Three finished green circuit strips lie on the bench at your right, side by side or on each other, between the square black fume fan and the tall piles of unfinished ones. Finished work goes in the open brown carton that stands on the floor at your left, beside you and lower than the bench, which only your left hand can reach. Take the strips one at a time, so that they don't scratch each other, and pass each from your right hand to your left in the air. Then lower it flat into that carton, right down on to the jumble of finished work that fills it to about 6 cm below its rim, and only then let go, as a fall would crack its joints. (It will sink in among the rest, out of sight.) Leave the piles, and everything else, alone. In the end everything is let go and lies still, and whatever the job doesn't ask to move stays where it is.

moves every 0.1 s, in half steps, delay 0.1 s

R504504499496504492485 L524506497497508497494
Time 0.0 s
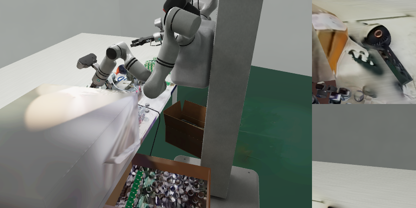C529 R467617651404527506506497600064e575610605 L420647521448581525545501589065e503608478

R511508499492508485485 L549512493494516492494
R514512496494510481490 L567518488493518489495e510496449
R518514497492512479500e529488522 L569518487493520489500e508492437
R514510496493510483500e532486529 L558516483492518491500
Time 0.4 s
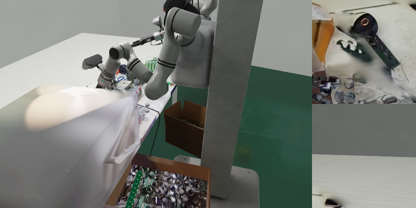C529 R469619649409539510513505599050e576609606 L433650520456585529556501583059e505608473

R519510506497510482500 L558514483492518491500
R518512504494512479500 L567516488492522491500
R513510498494510479500 L565518487492520491500e508488456
R514510496492510479500e492488544 L566518490492520491500e504486455
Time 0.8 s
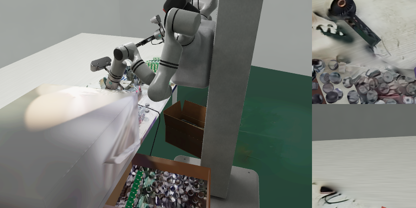C529 R473621650416552515523508597050e577608612 L445653518466589530567501574059e508607466

R518514495488512477500e488486551 L568516491490526491500
R515508501495508482500 L555514493492520491500
R518512497494510479500 L553512498494524494500
R525518493488516473500 L564514504493532496500
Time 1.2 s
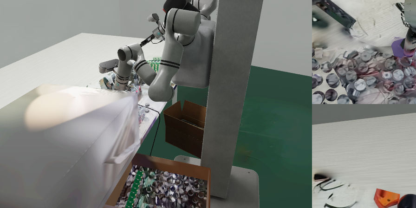C529 R477625649427565518533512594050e573606620 L457655518476592530579501561059e509605461

R532522493486516470500 L564516510493534496500
R536522493488514471500 L556514514495534496500
R541528490488516471500 L551512517497534497500
R545532491486516470500 L551512519496536499500
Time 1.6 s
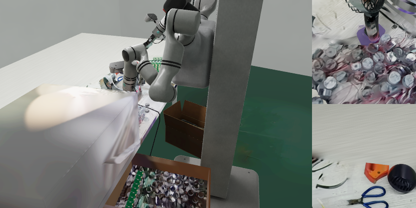C529 R484630647445581518548513587050e564603627 L470658521486594532592501539059e510605459

R549534491486516470500 L548510520496536499500
R552536489486516470500 L548510520496536499500
R555538486486516472500e494482525 L547512517496534499500
R559540488486516472500e504482527 L546514513496534499500
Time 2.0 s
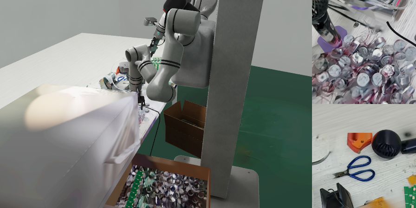C529 R495638644464592514561512579050e559601630 L480661525495595531599500514059e509604458

R541526497492510480500 L527508507498520499500
R540526494492510480500 L527510500498520499500
R546532488488512479500e509486518 L534514498500528500500
R539526490491510482500e516482522 L530512499501522498500
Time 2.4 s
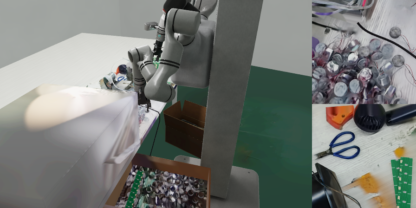C529 R503644643478597509568508573050e559599633 L486662526500595531600501498059e508604458

R537522497494508485500 L523512495498516499500
R533522496494508485500 L523512495498516499500
R532522493492508485500e511484518 L520510492500516500500
R523516493493508489500e513480523 L515508492500512500500
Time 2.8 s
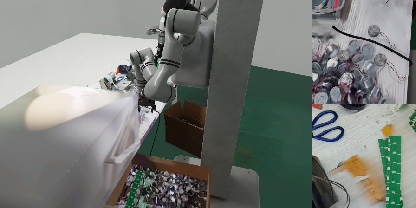C529 R510649641490599505573504568050e561597635 L491665526505595531599500484059e509603456

R516508501497504495500 L510506495498506499500
R515508501497502495500 L509504497500506500500
R513508498498502493500e507482517 L509506497500508500500
R513508498498504493500e510478522 L508506496500506500500
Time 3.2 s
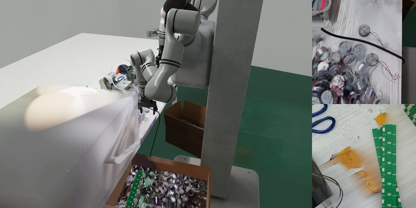C529 R514651640496600502576502565050e563594638 L494666525507595530597500477059e509602455

R510504501 L507504498500506500500
R511506499497502497500 L508504496
R511506497497502495500 L508504496498504499500
R509506499497502495500e505480516 L508504496498506499500
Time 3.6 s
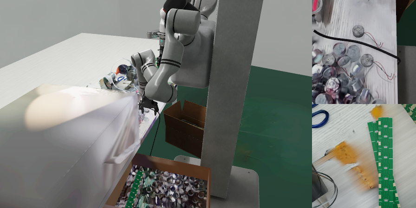C529 R516652640498600501577501564050e565592641 L495666525508595530597500475059e509602454

R507504498e508476521 L503504497
R503500505
hold
hold
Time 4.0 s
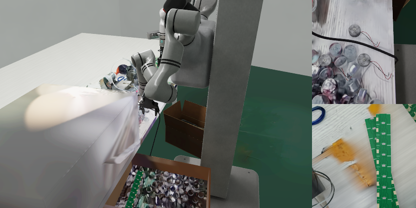C529 R516653640500600500577500564050e566589643 L495667525508595530596500473059e509602454

hold
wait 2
R502530501500502500514
R503560503500502500514
R504546499498502499510
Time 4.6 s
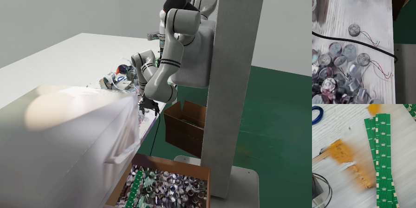C529 R517657640500600500577500563058e566590642 L495667525509595529596500473059e509602454

R500546500
R497556501
R503556499
R501530498
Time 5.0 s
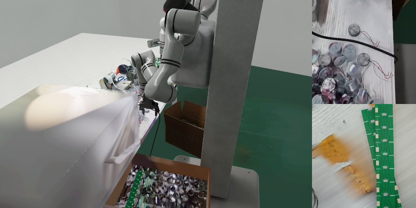C529 R517668641500600500578500563063e569593639 L495667525509595529596500473059e509602454

R499526497
R498530499
R499528497
R499522497
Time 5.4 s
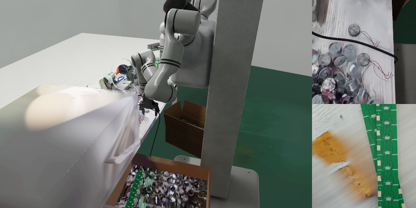C529 R517673641500600500578500563063e569595637 L495667525509595529596500473059e509602454

R499518497
R501516498
R499516497
R499516497
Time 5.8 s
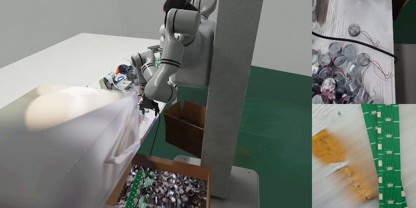C529 R517677641500600500578500563063e569596636 L495667525509595529596500472059e509602454

R499516497
R501510498
R501504498
R501504498
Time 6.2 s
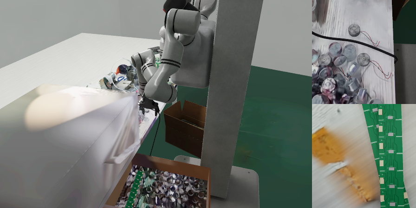C529 R517679641500600500578500563064e569596635 L495667525509595529596500472059e509602454

R501504498
R501504498
R501504498
R501504498
R501504498
R501504498
R501504498
R501504498
R501504498
R501504498
R501504498
R499494497
R497482497
R492484493
R487492494
R491498495502502501460
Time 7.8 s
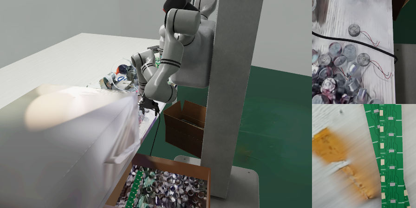C529 R516677640500600500578500562064e569596636 L495667525509595529596500472059e509602454

R495500496500500500460
R497500497500500500460
R497500497500500500466
R497500497500500500470
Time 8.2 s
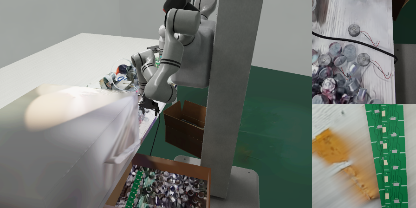C529 R516677640500600500578500562031e568596635 L495667525509595529596500472059e509602454

R497500497500500500470
R498500499500500500470
hold
hold
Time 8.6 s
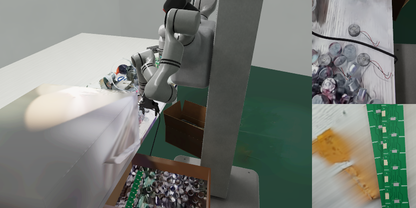C529 R516677639500600500578500562030e568596635 L495667525509595529596500472059e509602454

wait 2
R500492500
R500484500
R497472501
R499466504
R499478504
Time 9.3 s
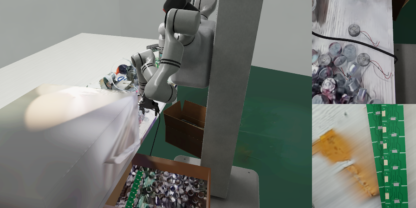C529 R516672639500600500578500562030e567596636 L495667525509595529596500472059e509602454

R499492502
hold
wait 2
R511492493500496500490
R522484484500490500490
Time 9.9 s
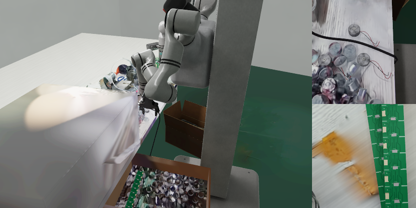C529 R516670639500600500578500563030e569595637 L495667525509595529596500472059e509602454

R534490486500478500490
R539498491500470500490
R541500497501466498490
R542500495501464498490
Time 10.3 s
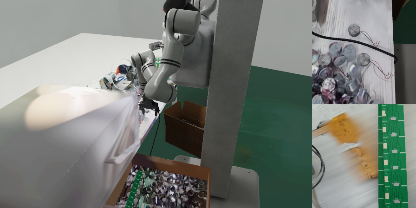C529 R523669636500600500563500578030e575593637 L495667525509595529596500472059e509602454

R542498495500464500490
R544500495500464500490
R543500497500462500490
R544500495501462498490
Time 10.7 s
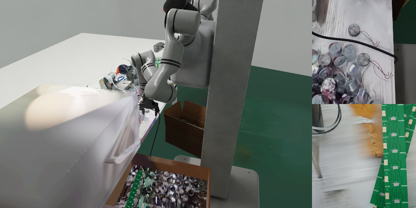C529 R530669635500600500539500592030e583589638 L495667525509595529596500472059e509602454

R544498495501464498490
R542498495500464500490
R542498495500464500490
R540500494501462498490
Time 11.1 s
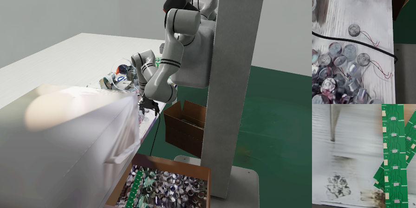C529 R537668634500600500515500599030e589585638 L495667525509595529596500472059e509602454

R527500494501462498490e524484497
R518498495500464500490e515488499
R508498494500464500490
R504498495500462500490
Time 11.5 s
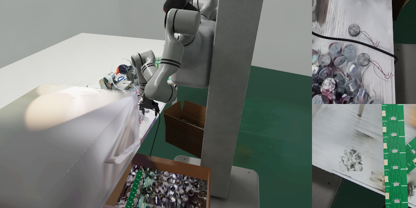C529 R542668632500600500487500599030e594581638 L495667525509595529596500472059e509602454

R497498495500462500490
R499498496500462500490
R498498493500462500490
R498496493500462500490
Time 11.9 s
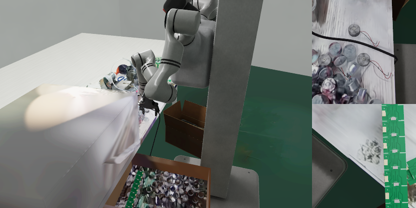C529 R542668631501600500457500590030e593578641 L495667525509595529596500472059e509602454

R494496492500462500490
R495498490500462500490
R483498475499462502490
R473498466500462500490
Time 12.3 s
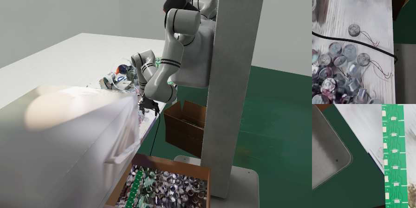C529 R541668628501600500436500577030e590577643 L495667525509595529596500472059e509602454

R461498452500462500490
R453498443499462502490e437544499
R464500457499474504490e456536494
R466500455499478502490
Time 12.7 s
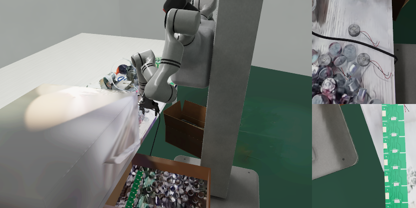C529 R534667618500600500418500557030e578583644 L495667525509595529596500472059e509602454

R464500448500474500490
R457498444499474502490
R464498444499480502490
R463498438500482500490
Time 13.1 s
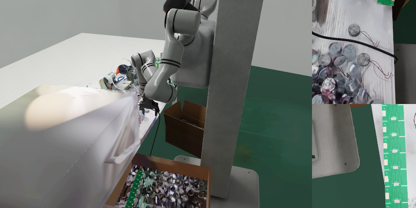C529 R527667609500600501410500543030e566589642 L495667525509595529596500472059e509602454

R462498431498482499490
R471498453497488501490
R476500452499492502490
R476500444502494501490
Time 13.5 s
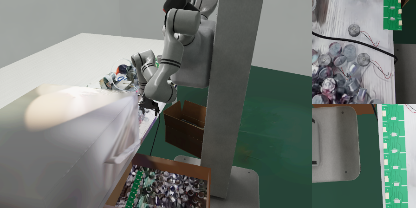C529 R522667599501600501407500536030e554595637 L495667525509595529596500472059e509602454

R465498426497490501490
R478498451497492501490
R480498451
R477498442501496498490
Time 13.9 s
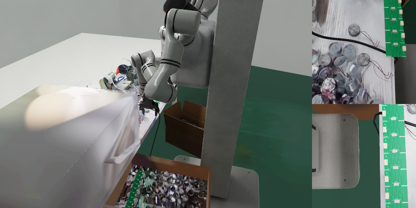C529 R517667589500600500405500532030e545598630 L495667525509595529596500472059e509602454

R468498424498492499490
R481498450499494502490
R483498455
R481500454500498500490e452490472
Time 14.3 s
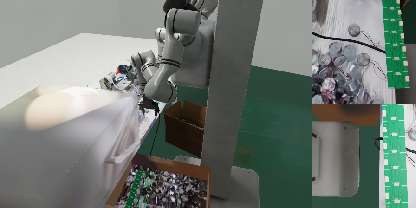C529 R512667578500600501404500530030e535600620 L495667525509595529596500472059e509602454

R479498447e448484473
R484498459
R491500470
R494500473
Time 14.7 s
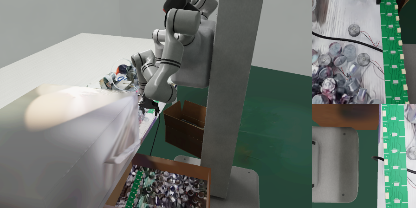C529 R509666569500600500404500528030e528598616 L495667525509595529596500472059e509602454

R493500477e469482492
R492500480e467476498
R491500489
R493500489
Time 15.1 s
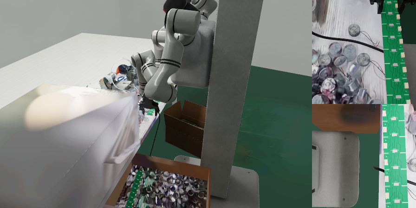C529 R508666566500600500404500529030e524596614 L495667525509595529596500472059e509602454

R497500484
R495500482e477484493
R498500487e475478500
hold
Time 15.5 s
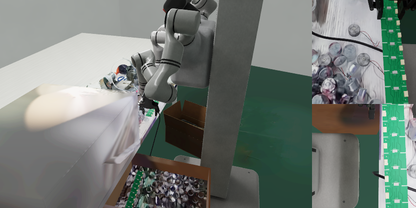C529 R507666563500600500404500529030e522594612 L495667525509595529596500472059e509602454

hold
hold
hold
L500500500500500500460
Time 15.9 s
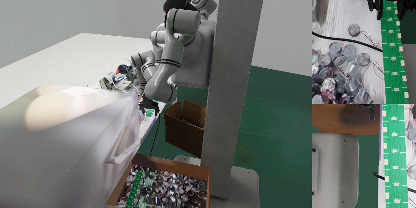C529 R507666563500600500404500528030e520593613 L495667525509595529596500472059e509602454

L500500500500500500460
L500500500500500500460
L500500500500500500471
L500500500500500500471
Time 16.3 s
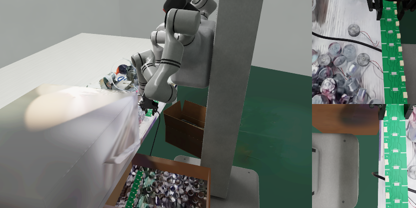C529 R507666563500600500404500529030e520593613 L496667525509595529596500472030e509602454

L500498500500500500471
R500500500500498500514
R500500500500498500512
R499500502500500500510
